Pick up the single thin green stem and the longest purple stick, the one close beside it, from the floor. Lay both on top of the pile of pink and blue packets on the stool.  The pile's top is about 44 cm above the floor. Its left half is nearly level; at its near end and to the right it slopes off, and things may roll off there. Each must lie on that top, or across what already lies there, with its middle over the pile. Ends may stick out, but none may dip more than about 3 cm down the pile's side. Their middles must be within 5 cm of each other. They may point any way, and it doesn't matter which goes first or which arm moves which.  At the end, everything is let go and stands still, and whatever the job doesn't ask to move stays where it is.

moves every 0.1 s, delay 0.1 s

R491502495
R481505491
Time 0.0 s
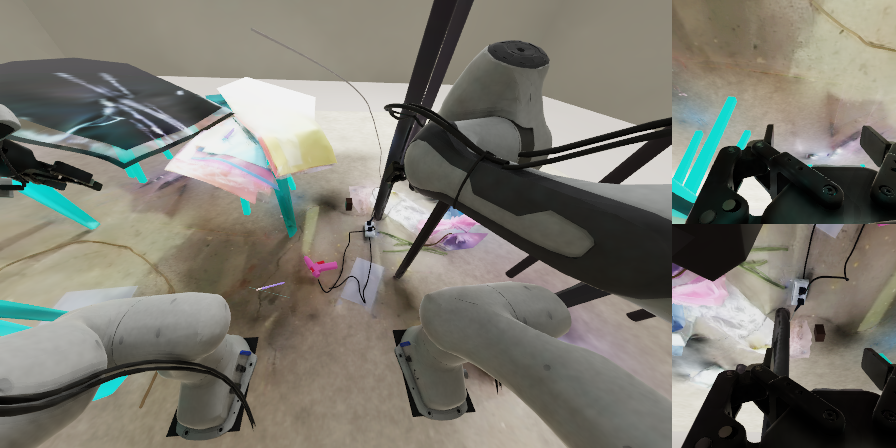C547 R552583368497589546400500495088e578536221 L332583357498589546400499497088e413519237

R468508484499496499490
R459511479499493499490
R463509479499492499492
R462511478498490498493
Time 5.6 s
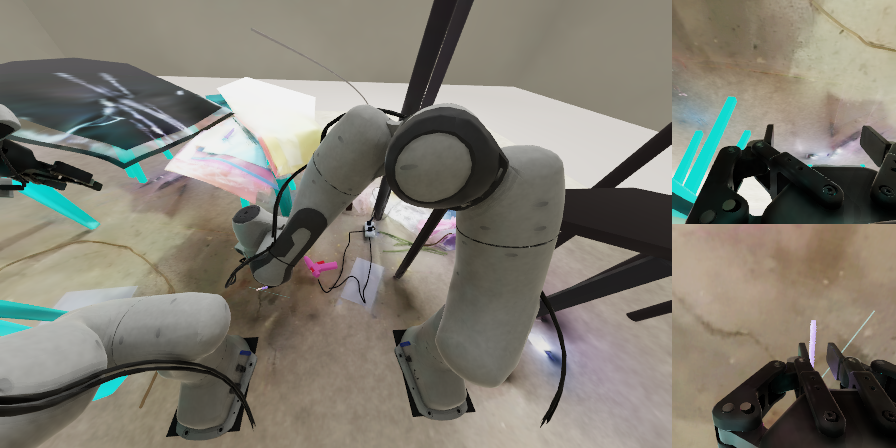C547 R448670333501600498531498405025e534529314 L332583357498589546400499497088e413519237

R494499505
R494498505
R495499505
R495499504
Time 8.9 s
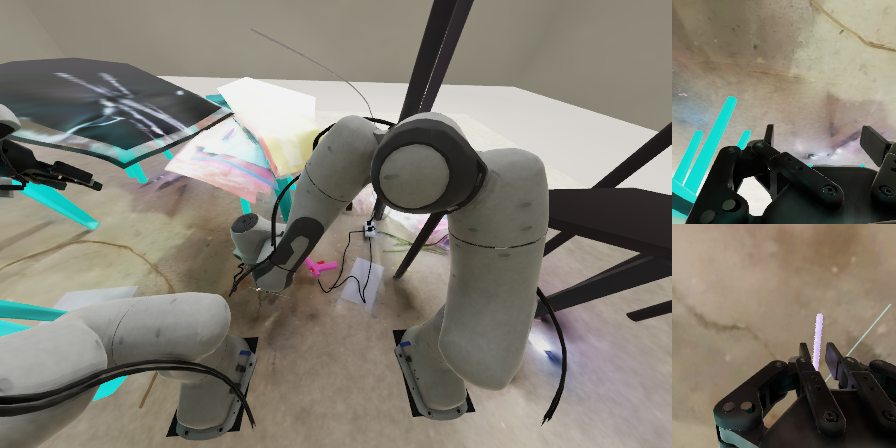C547 R445675333500600501532501405018e531532315 L332583357498589546400499497088e413519237

R502502499500500500487
R502502499500500500488
R502502499
R502502499
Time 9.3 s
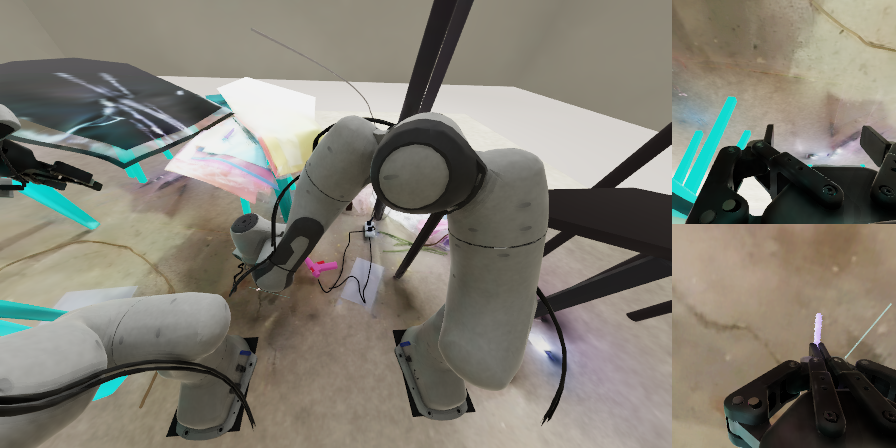C547 R445675333500600501532501405003e531531315 L332583357498589546400499497088e413519237

R502502499
R502502499
R502502499
R502502499
R502502499
R502502499
R502502499
R502492499
R502482499
R502464499
R502446499
R504426498497507501497
R508413498495513502497
R512430498496510501497
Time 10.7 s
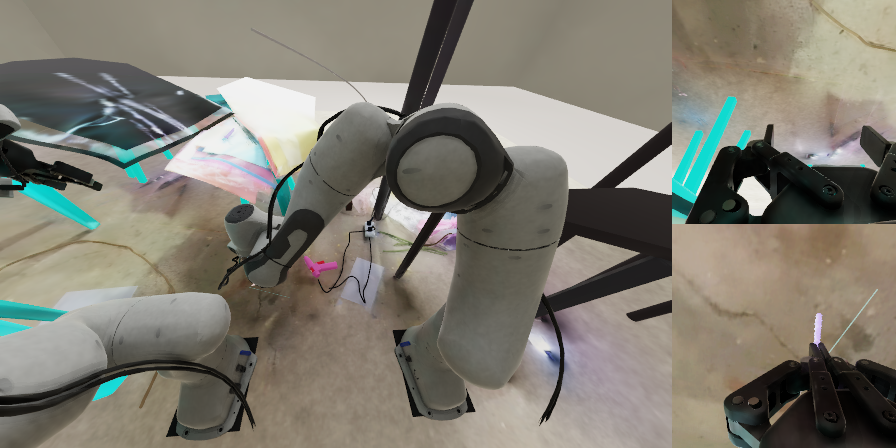C547 R443664333497600500527501404003e535527311 L332583357498589546400499497088e413519237

R516429497496513501497
R518429493494516502497
R518422492492520503497
R518415492492523504497
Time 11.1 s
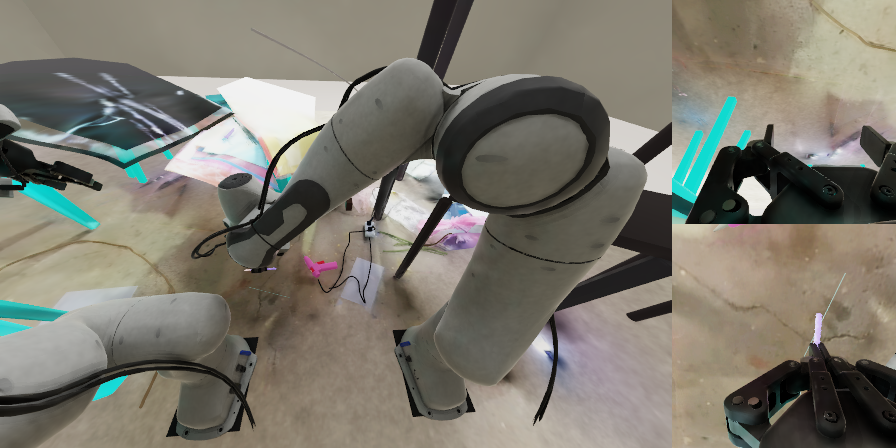C547 R443644333493600496510497401003e544519303 L332583357498589546400499497088e413519237

R519414492492524504497
R519416490492525504497
R517419489492525504497
R516422489492525504497
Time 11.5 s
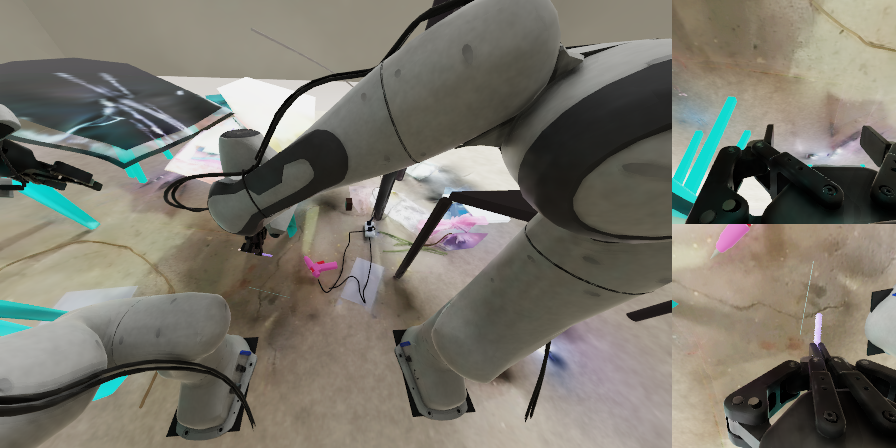C547 R444621334485599491486489402003e555513292 L332583357498589546400499497088e413519237

R514423490491526505497
R513424490491526505497
R511425491491526505497
R510426492490525505497
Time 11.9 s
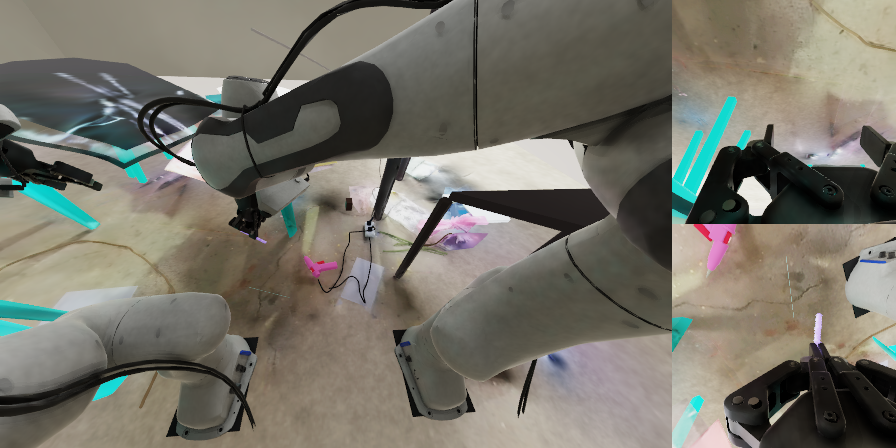C547 R446599333477597490460481410003e563511281 L332583357498589546400499497088e413519237

R507427495490525505497
R505428498490525506497
R499430504490525506497
R495432509490525506497
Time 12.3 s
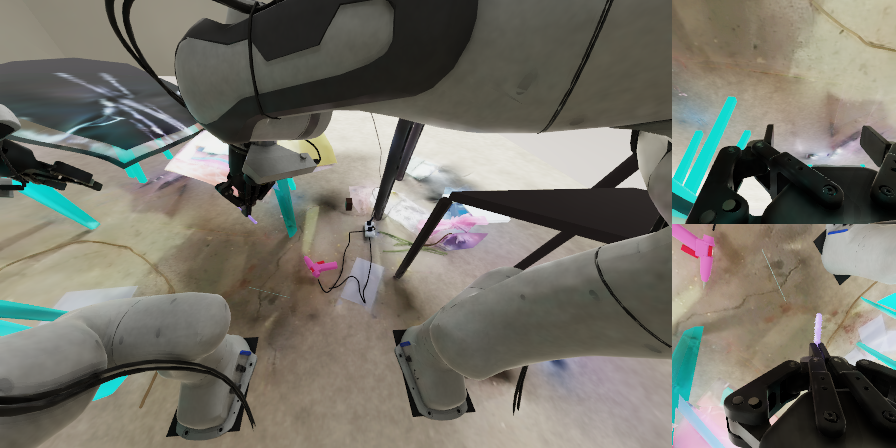C547 R447579334467594490439471426003e568510274 L332583357498589546400499497088e413519237

R488437518489524505497
R483442525489524505497
R478454530489522505497
R474465532489519505497
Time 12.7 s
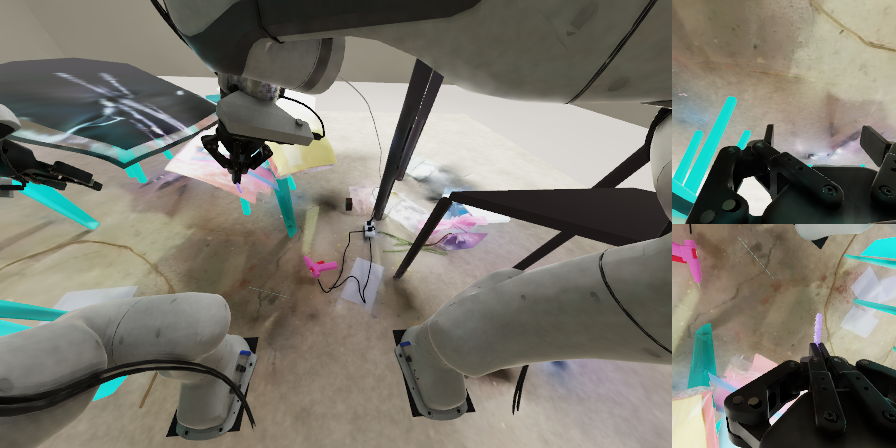C547 R444561342458591495424462447003e568511274 L332583357498589546400499497088e413519237

R473475531490516504497
R471482533491515503497
R469486535492515503497
R467487537493515504497
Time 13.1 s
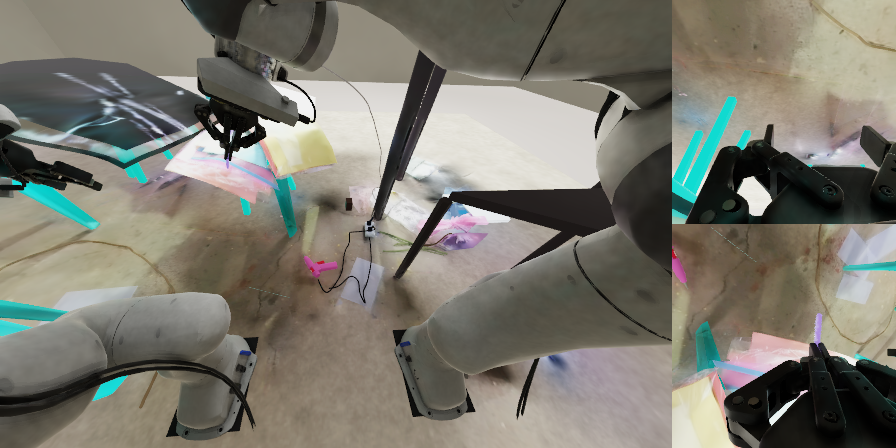C547 R438554353453588497417455467003e564511282 L332583357498589546400499497088e413519237

R475490525495510503497
R475492526495509503497
R474493528495511503497
R471493534494513504497
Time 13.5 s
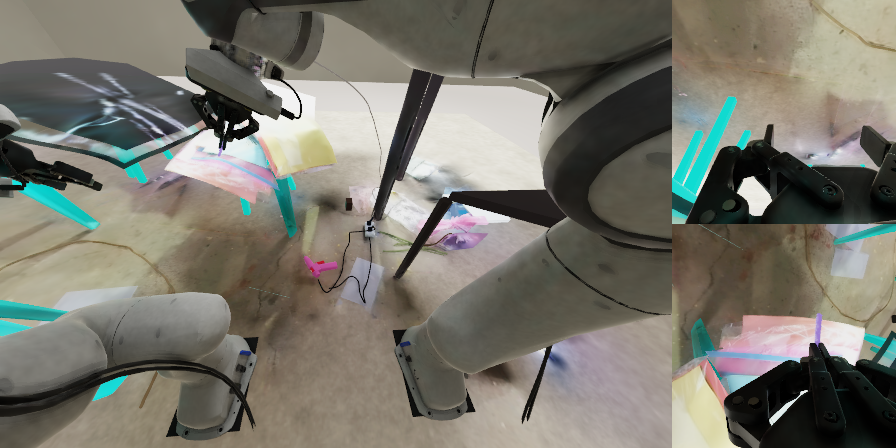C547 R431553363450587499415451481003e559512291 L332583357498589546400499497088e413519237

R475493527495510503497
R474494529495509503497
R472494531495510504497
R469493535495511504497
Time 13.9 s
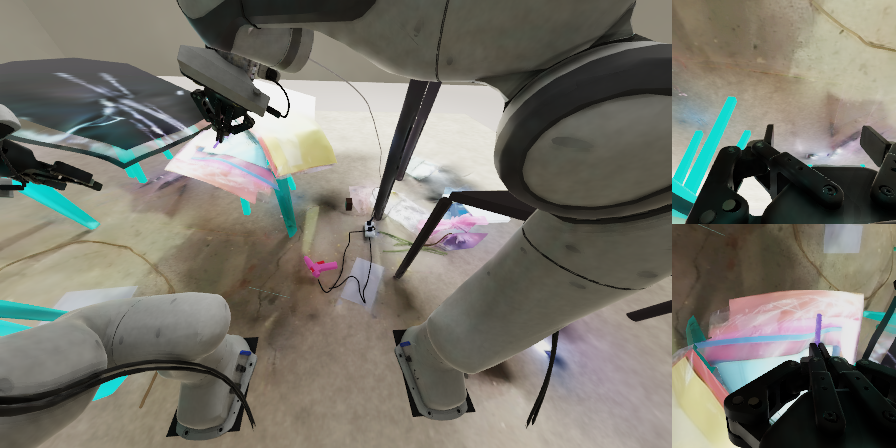C547 R426553373448585503415448494003e555515299 L332583357498589546400499497088e413519237

R472494527495509504497
R471495528495506504497
R470496530496505503497
R469495534497504503497
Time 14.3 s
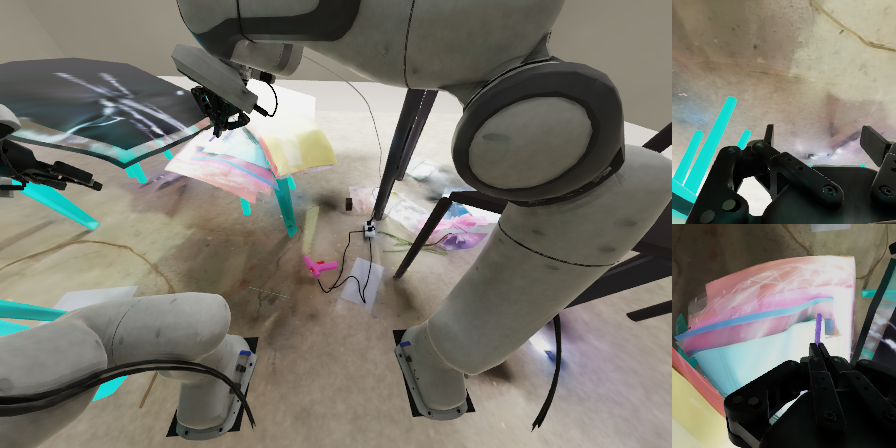C547 R419554383446584507416446505003e550519308 L332583357498589546400499497088e413519237

R473496529497503502497
R477502523497501502497
R483506517497499501497
R488507513497498500497
